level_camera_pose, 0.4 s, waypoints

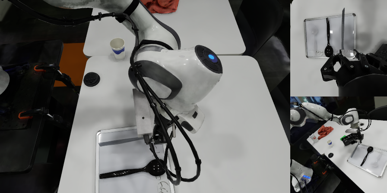R 16 552 135, -30 94 -17, -13 14 98, 53. Camera 666, -1 89 45, 100 1 0
R504638284470594483487514598053

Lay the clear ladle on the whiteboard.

R505650279467592481482513597013
